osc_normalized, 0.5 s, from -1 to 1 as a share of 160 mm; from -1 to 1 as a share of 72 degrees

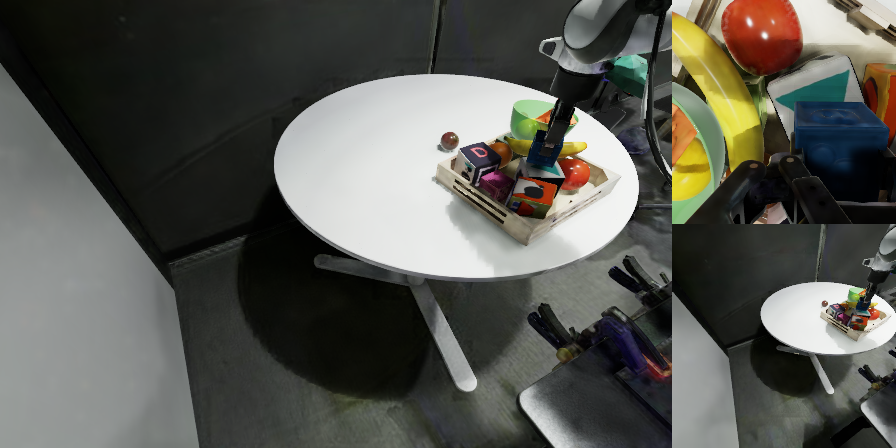R 533 -111 137, 0 1 -100, -58 82 0, 48. Camera 148 550 571, 65 -25 -71, -43 -90 -8

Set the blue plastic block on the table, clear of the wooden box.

[0.062, -0.661, 0.302, -0.002, 0.000, -0.306, 0.81]
